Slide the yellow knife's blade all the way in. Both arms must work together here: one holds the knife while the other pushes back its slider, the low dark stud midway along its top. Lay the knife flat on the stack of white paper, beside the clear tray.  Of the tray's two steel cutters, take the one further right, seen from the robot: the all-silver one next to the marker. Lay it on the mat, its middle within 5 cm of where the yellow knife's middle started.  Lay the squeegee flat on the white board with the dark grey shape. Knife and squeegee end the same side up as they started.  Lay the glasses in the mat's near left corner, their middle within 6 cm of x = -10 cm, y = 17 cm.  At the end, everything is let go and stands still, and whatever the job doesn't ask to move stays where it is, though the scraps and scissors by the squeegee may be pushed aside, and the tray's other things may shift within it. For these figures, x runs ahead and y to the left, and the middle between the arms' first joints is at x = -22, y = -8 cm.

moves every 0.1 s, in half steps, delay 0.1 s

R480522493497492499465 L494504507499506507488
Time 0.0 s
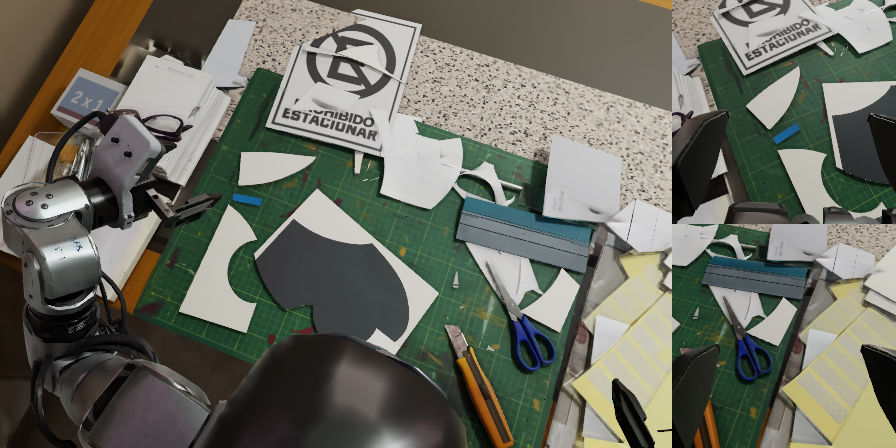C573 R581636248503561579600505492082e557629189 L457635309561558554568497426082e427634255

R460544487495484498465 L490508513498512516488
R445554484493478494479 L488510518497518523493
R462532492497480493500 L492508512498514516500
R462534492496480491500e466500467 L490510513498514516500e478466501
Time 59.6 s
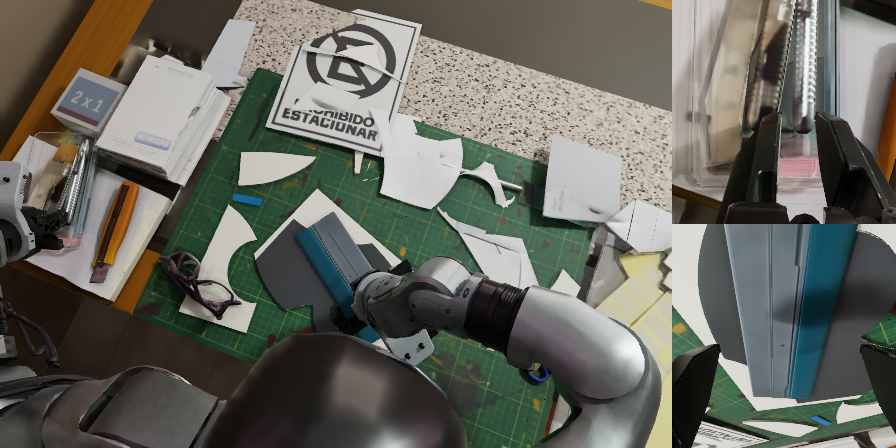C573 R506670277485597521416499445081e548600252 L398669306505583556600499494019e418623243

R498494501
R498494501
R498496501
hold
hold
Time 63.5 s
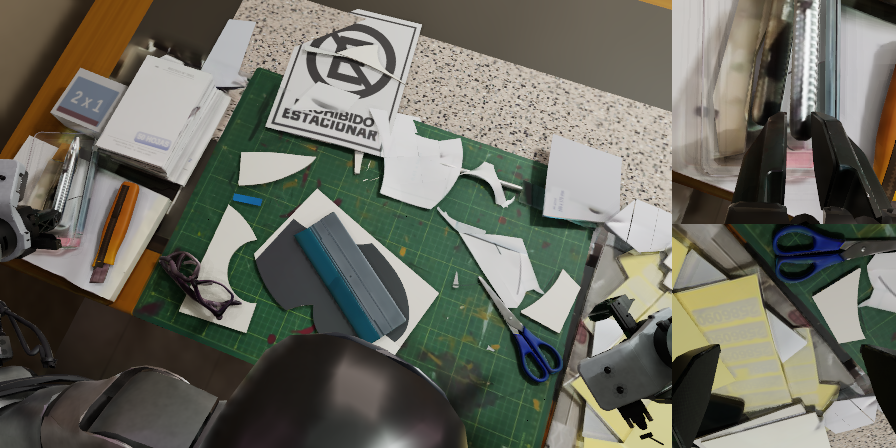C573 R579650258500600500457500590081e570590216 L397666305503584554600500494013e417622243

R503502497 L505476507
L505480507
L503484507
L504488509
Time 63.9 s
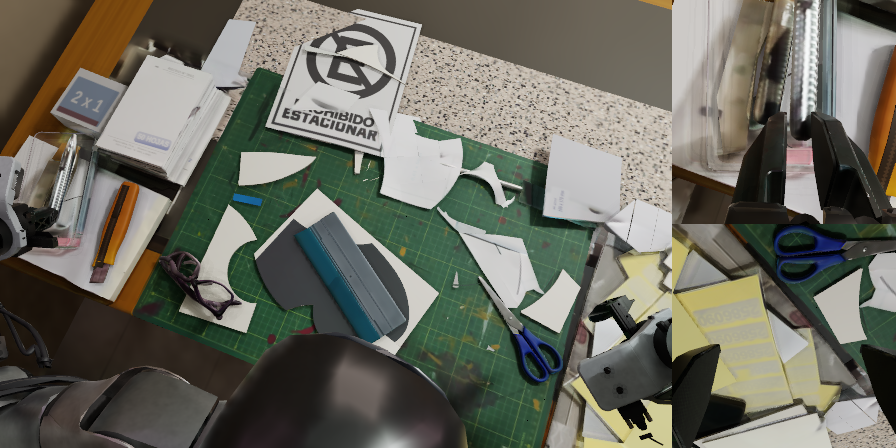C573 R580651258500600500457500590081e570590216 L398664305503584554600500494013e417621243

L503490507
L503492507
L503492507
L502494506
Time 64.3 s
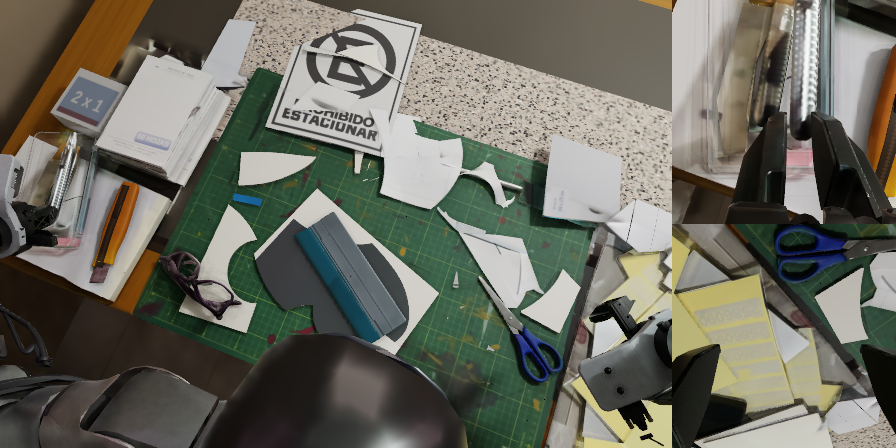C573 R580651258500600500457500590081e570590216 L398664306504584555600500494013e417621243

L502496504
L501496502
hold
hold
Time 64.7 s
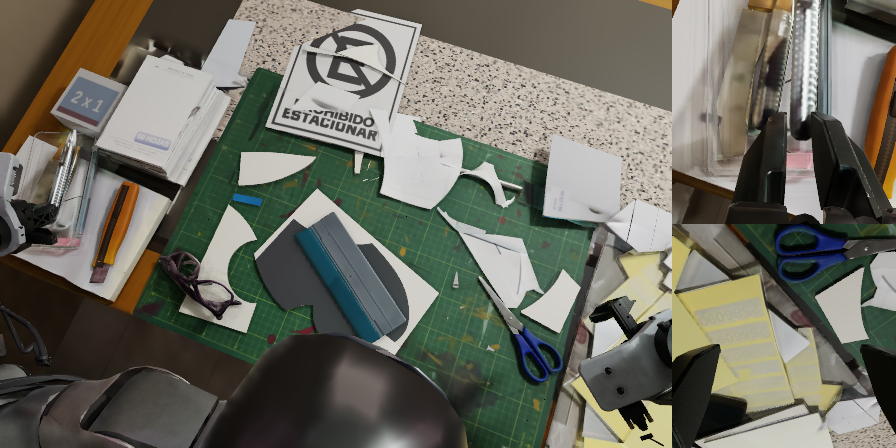C573 R580651258500600500457500590081e570590216 L398663306504583556600499494013e417621243

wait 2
L530500500502506499490
L561498500506512498490
L582498499507516497490
L558498499506512498490
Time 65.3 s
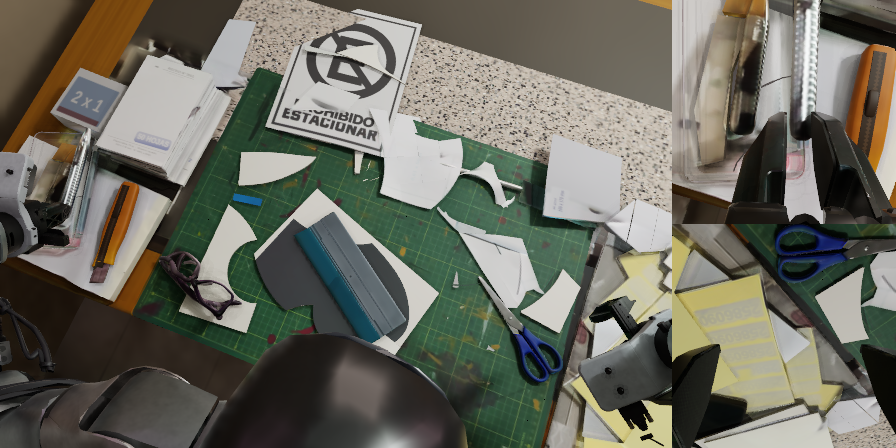C573 R580651258500600500457500590081e570590216 L404663306507582557599499489013e417622242

L562496502506514498490
L569496503506514498490
L585498501506516498490
L560500498504512498490
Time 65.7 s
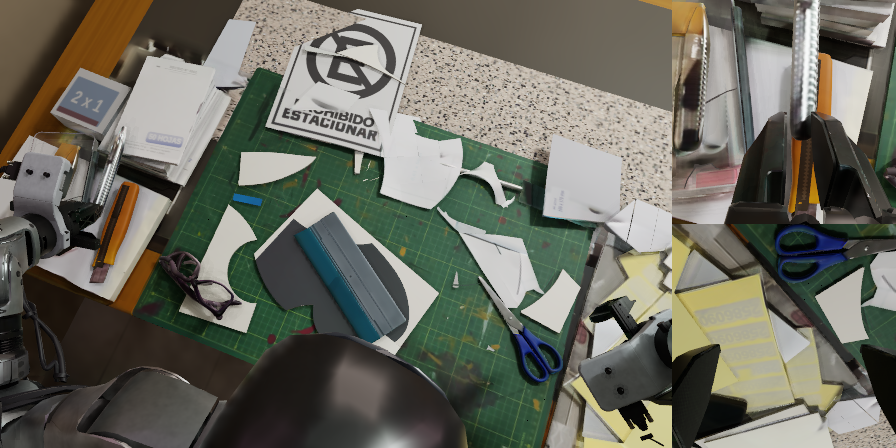C573 R580651258500600500457500590082e570590216 L416662307513580559598498480013e419626239

L561504496503514497490
L568502497506514498490
L586502498505518496490
L562502497504512498490
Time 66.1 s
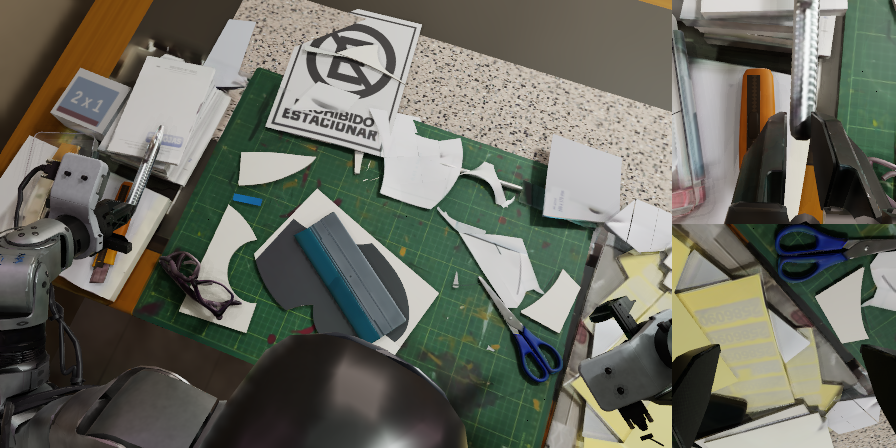C573 R580651258500600500457500590082e570590216 L428661307519577560596498472013e421629239

L561504496501514497490
L570504496503514497490
L587502495505518496490
L563504495503512497490
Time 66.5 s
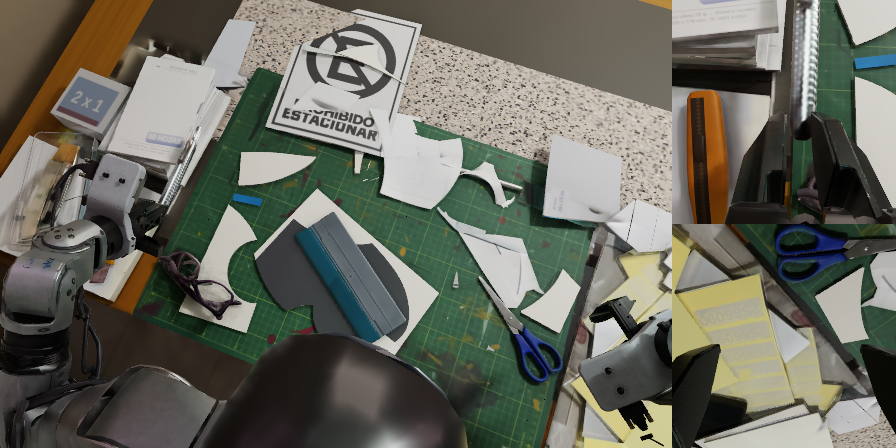C573 R580651258500600500457500590082e570590216 L439661307525575561593498464013e423633241

L561506491502514499490
L570506492502518499490e506506508
L585504490503522497490e507506512
L592502487505524496490
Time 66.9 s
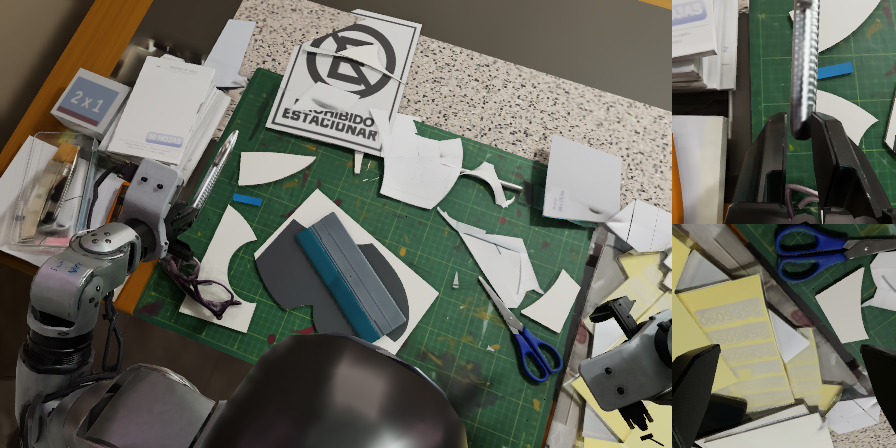C573 R580651258500600500457500590082e570590216 L450661306530574560589499455013e426636243

L593502484505524496490
L585504481503524497490
L581508476502526499490e508504518
L584508473500528500490e505500522
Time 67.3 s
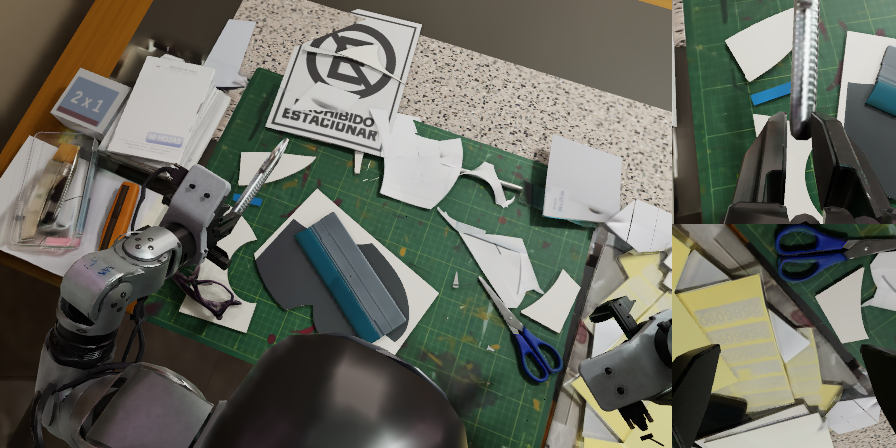C573 R580651258500600500457500590082e570590216 L464661304539572557583500444013e428638246

L579504477501526497490
L581504472500526496490
L581506465502530499490
L571506467500526500490e507498525
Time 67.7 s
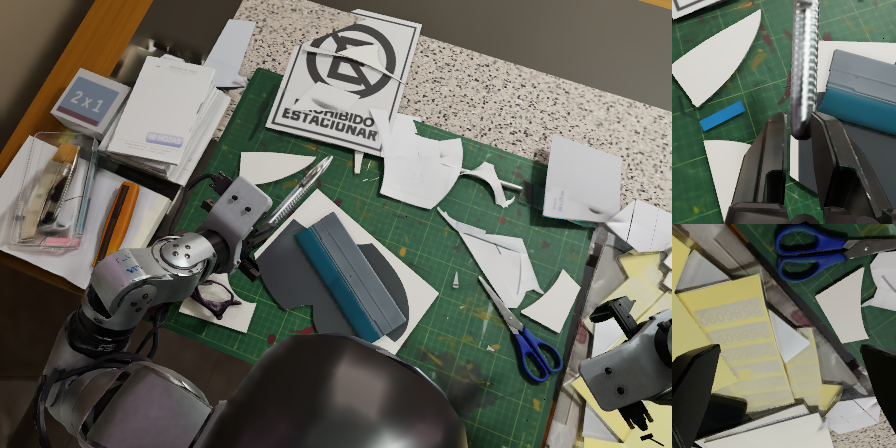C573 R580651258500600500457500590082e570590216 L477661301547571552573501432013e429639250

L569508462498528501490e504494529
L577508456497532499490
L566506461497528499490
L561510454498530501490
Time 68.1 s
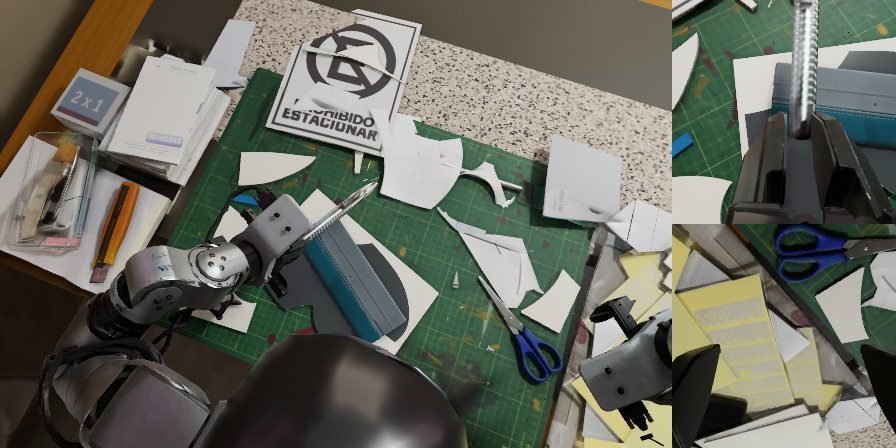C573 R580651258500600500457500590082e570590216 L488662295554572544561503421013e431639256

L563512445497534503490e519498535
L556508454499528503490e515492535
L556510448497530503490
L559514440493534503490
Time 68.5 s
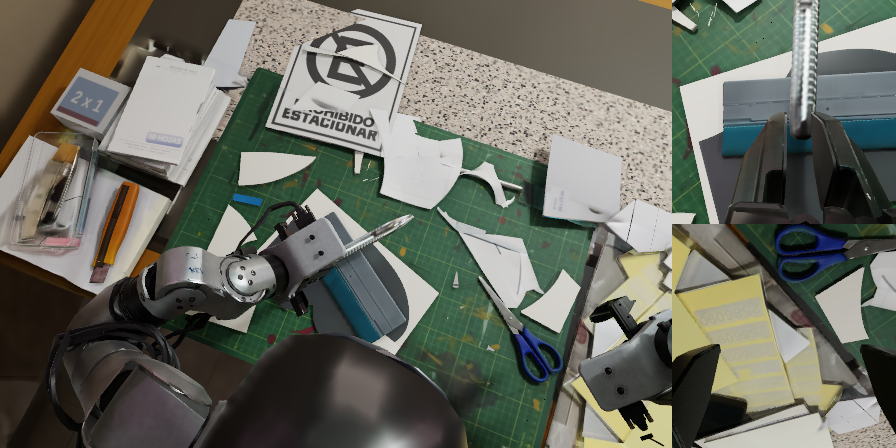C573 R580651258500600500457500590082e570590216 L497663288559573535546505411013e435638261

L550510448495530504490
L547514443494532507490e533498536
L551514437497536508490e541496539
L545512444495530504490
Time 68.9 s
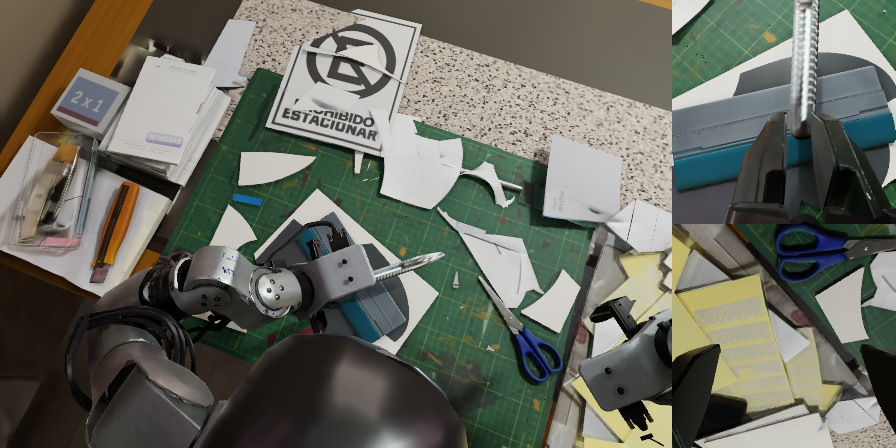C573 R580651258500600500457500590082e570590216 L506665280562575523529505404013e441639266

L548514438493532505490
L552512439496534506490
L546510445498532505490e551492533
L541514443498532510490e551486533
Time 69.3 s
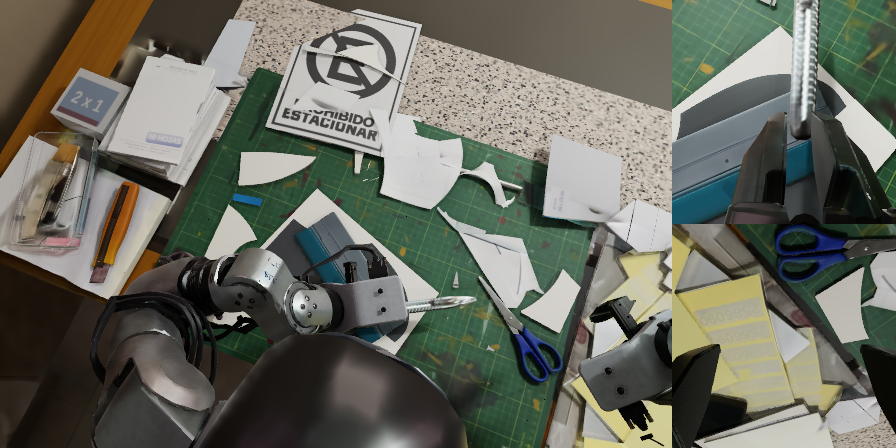C573 R580651258500600500457500590082e570590216 L515666271563577509511503401013e449640271

L548514438497536508490
L546510441495532504490
L541514448499532507490
L548512449501534508490e571482519
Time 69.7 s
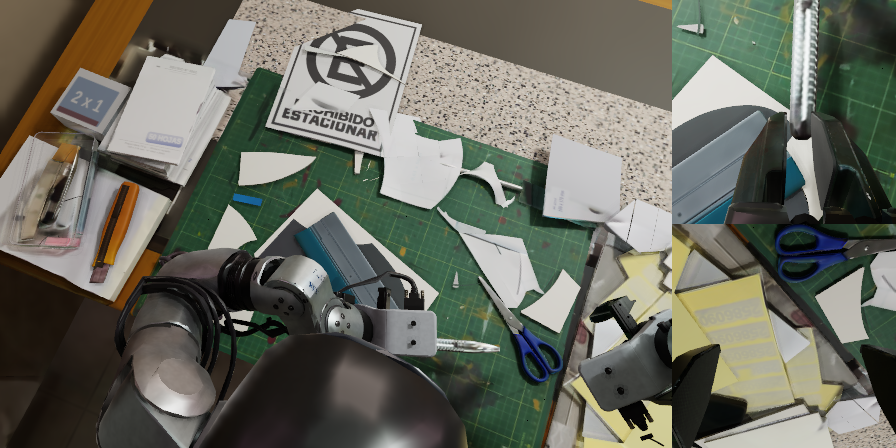C573 R580651258500600500457500590082e570590216 L522668261560580496492500400013e459639275

L544508455502530506490e561478520
L535516459501526506490
L539518453500528504490
L542520460501526502490
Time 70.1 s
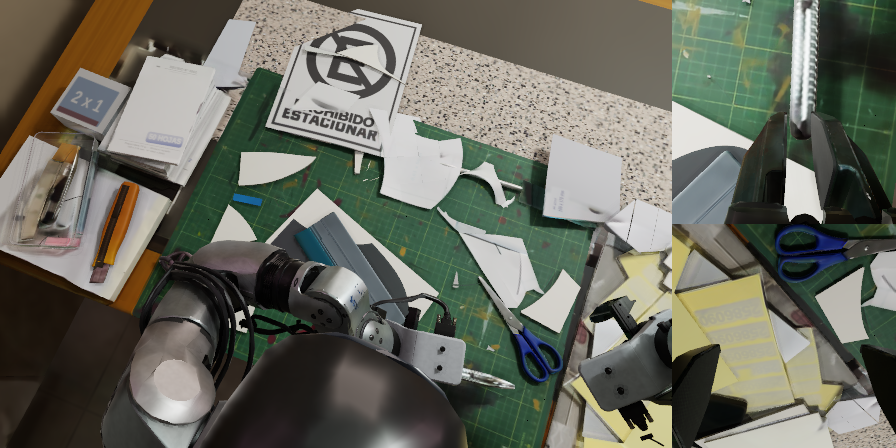C573 R580651258500600500457500590082e570590216 L528671254555582485475499403013e468636278

L534524472503520501490
L522524484504512500490
L519520489506508498490
L514512496505506496490
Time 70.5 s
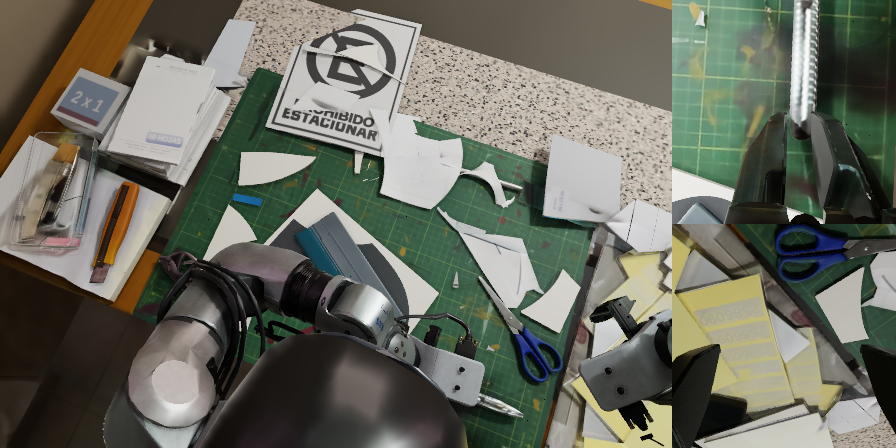C573 R580651258500600500457500590082e570590216 L532676249550584479466497406013e473636277

L514506496505504496490
L508502499505504496519
L506502499506504498519
L506498498504504498514
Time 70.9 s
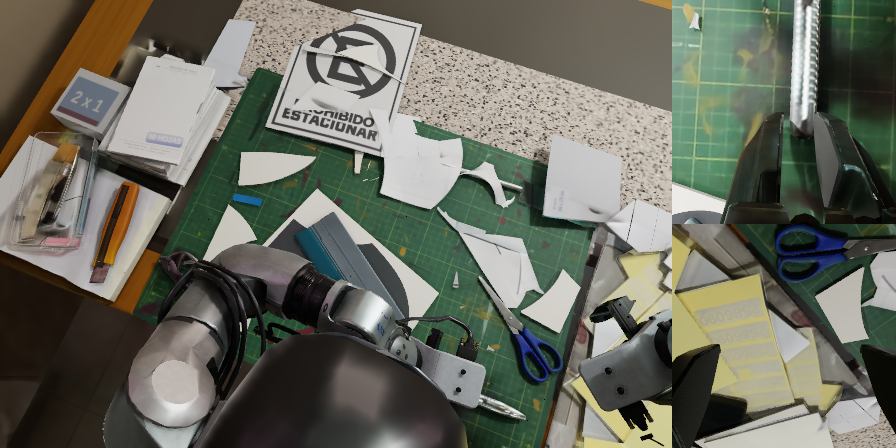C573 R580651258500600500457500590082e570590216 L533677249551583479466497406023e473636277

L508494499
L508494499
L508494499
L506496499
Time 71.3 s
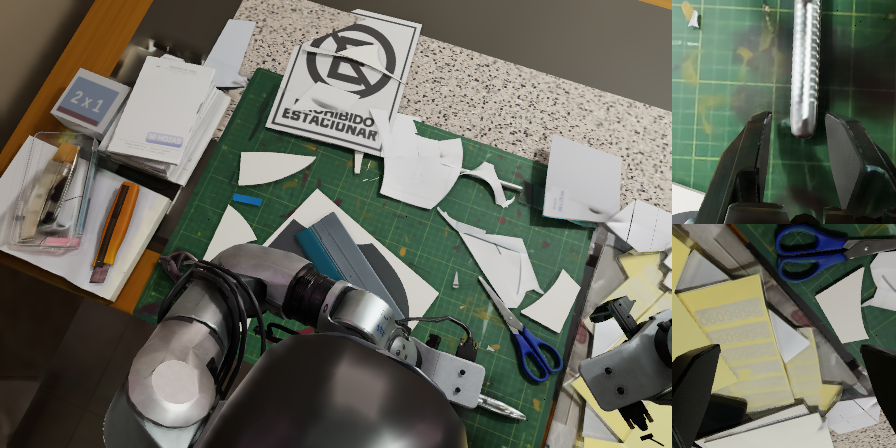C573 R580651258500600500457500590082e570590216 L533677249551583479465498406030e473636277

L500474504
L496450511
L487432514499502498534
L478430520497502499534
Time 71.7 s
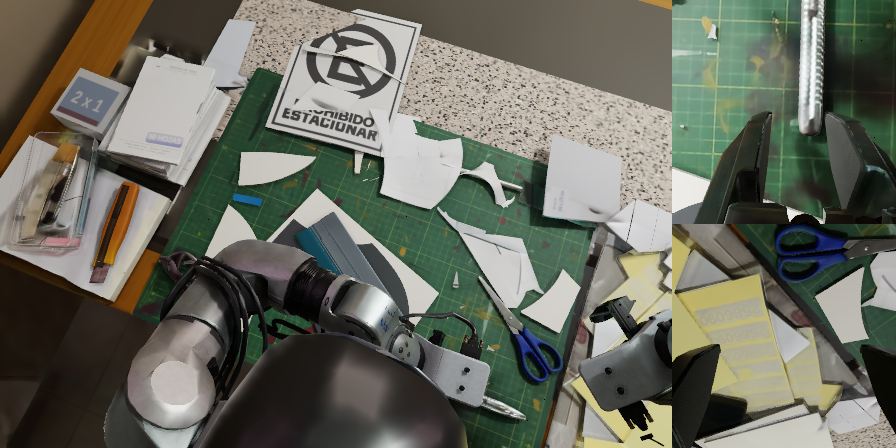C573 R580651258500600500457500590082e570590216 L533672250552583481465500406037e474634278

L475432524498500501520e486450539
L475432524e483440542
L482456510
L490482491492502501500
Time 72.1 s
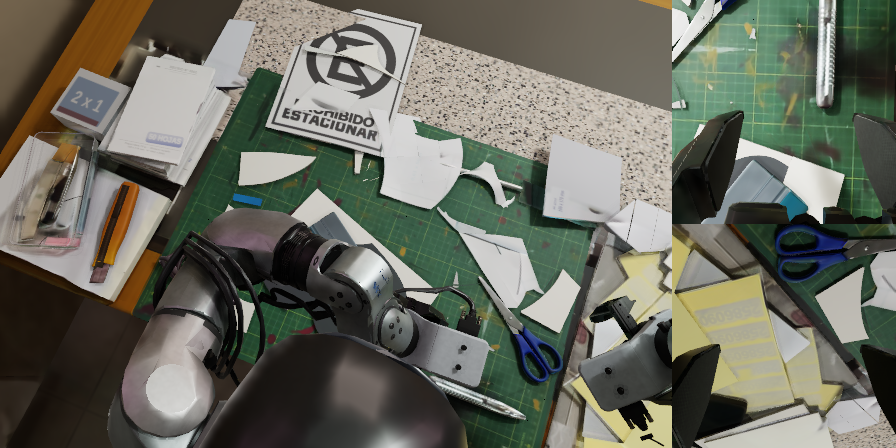C573 R580651258500600500457500590082e570590216 L530661256552584482465502406064e473627284

L499492494
L501494497
L502494499
L500496500
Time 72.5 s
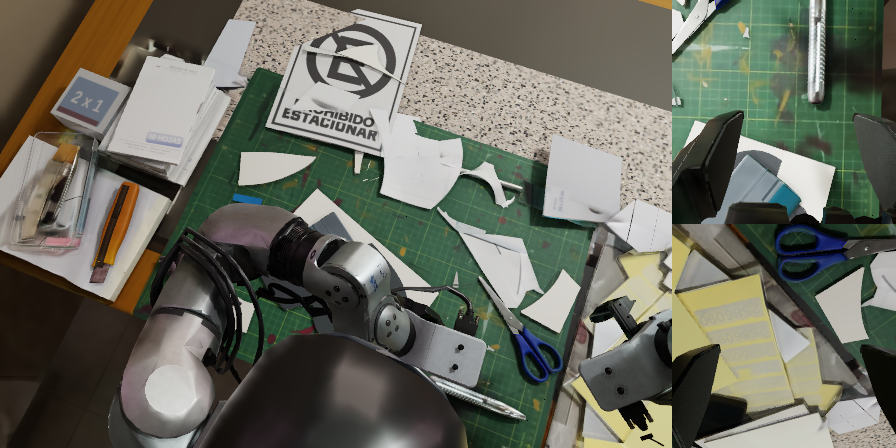C573 R580651258500600500457500590082e570590216 L529660255551583480464499407064e472625284

hold
hold
hold
hold
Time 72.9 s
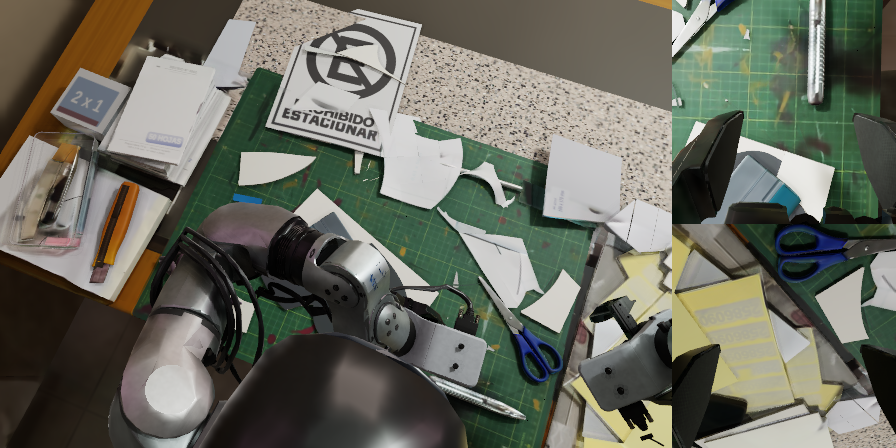C573 R580651258500600500457500590082e570590216 L529659255552583480464499407064e472625284

hold
hold
hold
hold
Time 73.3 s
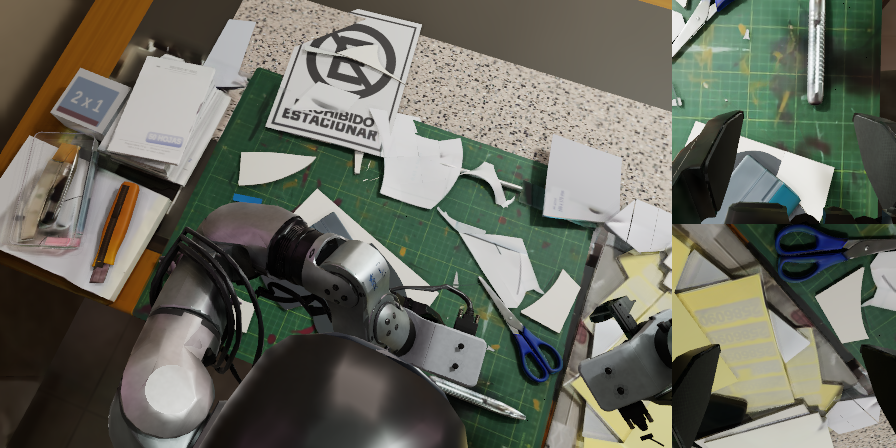C573 R580651258500600500457500590082e570590216 L529659255552583480464499407064e472625284

hold
hold
hold
hold
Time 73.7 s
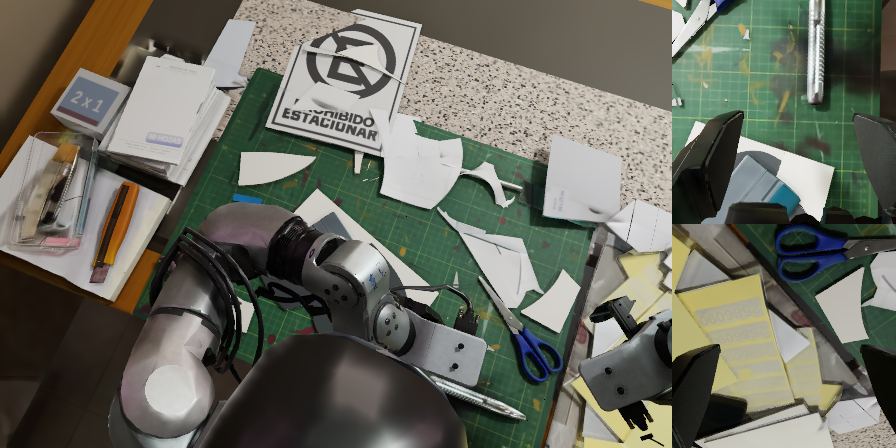C573 R580651258500600500457500590082e570590216 L529659255552583480464499407064e472625284

hold
hold
hold
hold
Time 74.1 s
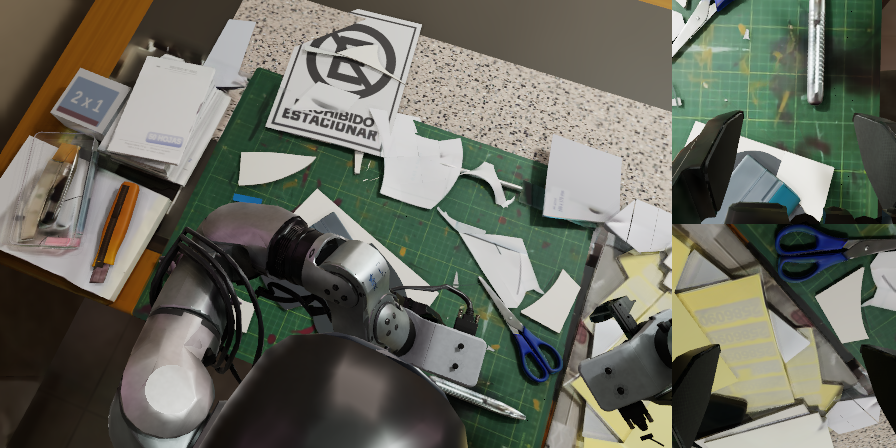C573 R580651258500600500457500590082e570590216 L529659255552583480464499407064e472625284

done
